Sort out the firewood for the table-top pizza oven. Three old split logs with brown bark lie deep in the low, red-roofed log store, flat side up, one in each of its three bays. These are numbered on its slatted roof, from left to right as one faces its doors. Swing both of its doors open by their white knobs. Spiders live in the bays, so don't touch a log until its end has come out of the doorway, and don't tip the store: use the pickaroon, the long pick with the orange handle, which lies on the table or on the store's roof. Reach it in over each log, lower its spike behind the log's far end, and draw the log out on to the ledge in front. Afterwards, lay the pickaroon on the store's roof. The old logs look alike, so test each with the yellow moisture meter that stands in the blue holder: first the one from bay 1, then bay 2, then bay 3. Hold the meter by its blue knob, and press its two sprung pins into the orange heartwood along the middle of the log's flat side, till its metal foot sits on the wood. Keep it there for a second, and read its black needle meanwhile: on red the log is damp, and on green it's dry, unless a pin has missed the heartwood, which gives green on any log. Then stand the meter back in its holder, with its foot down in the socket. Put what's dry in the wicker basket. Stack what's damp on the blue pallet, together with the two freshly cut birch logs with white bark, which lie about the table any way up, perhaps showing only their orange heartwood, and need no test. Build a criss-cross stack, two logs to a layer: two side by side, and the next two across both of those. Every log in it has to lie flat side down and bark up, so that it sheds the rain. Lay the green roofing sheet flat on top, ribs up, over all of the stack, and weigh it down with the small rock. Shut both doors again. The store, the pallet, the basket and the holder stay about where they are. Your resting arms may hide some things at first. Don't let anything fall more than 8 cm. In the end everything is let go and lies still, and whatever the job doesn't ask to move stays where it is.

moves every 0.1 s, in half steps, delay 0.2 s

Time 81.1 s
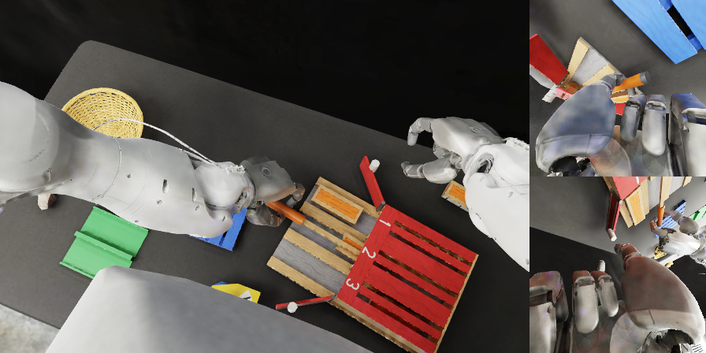C569 R563675328467594512466500406035e577579240 L507702311521597484551503586015e431593293

L476500516
L481498512
L483498511
L482500513
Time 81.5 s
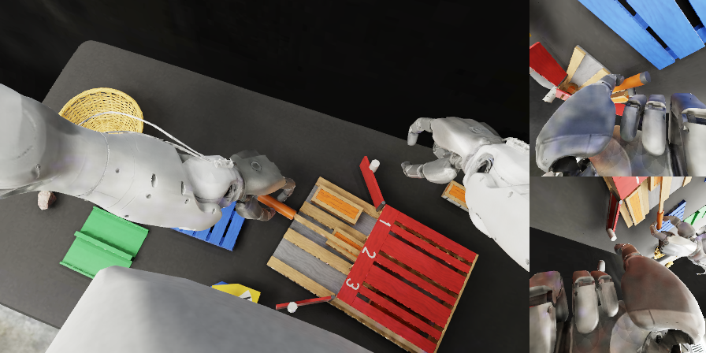C569 R563675328467594512466500406035e577579240 L503702314521597484552503586015e428593293

L480500514
L479500512
L479500512
L480500514
